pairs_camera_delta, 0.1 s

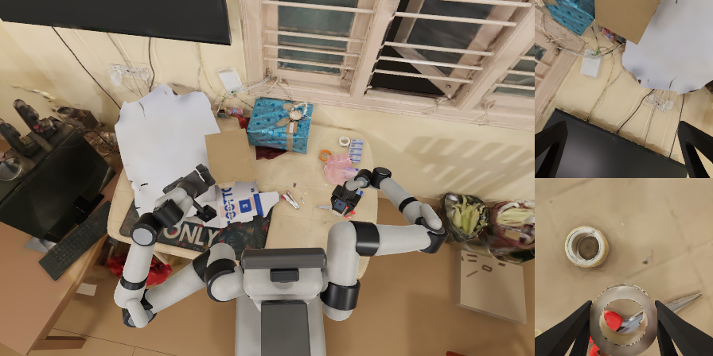R 294 131 1248, -18 76 63, -84 -45 30, 49. L -219 -2 911, -1 -39 92, -83 51 20, 89. Camera 1267, -2 -47 -88

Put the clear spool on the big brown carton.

R: position x=-29 y=-18 z=-8 rotation rx=+0.5 ry=+0.0 rz=+2.8 grip=-11 | L: grip=-1
